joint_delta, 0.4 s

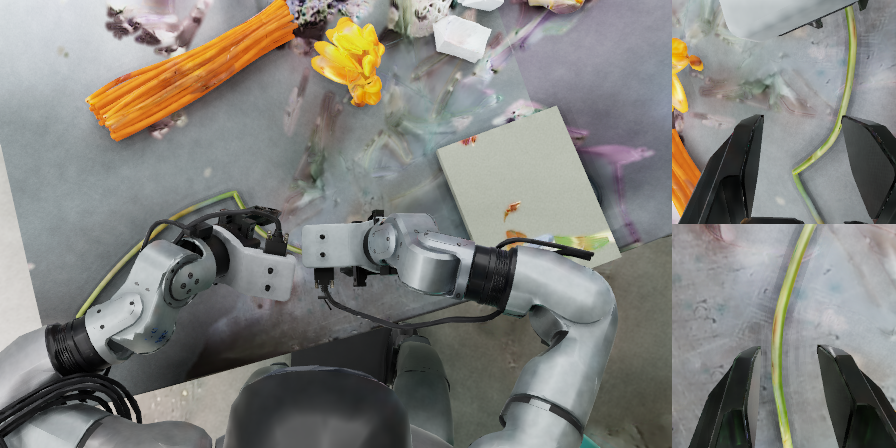R joints -74 -39 70 -15 36 57 33, 225 -4 36, -2 39 -92, 100 4 0, 30. L joints -34 73 -32 -46 -3 38 -48, 238 87 108, 33 -49 -81, -87 17 -46, 44. Camera 151 1 871, 13 1 -99, 4 -100 -1

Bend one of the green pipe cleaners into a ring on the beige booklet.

R520514523533477466501499 L500500500500500500500499
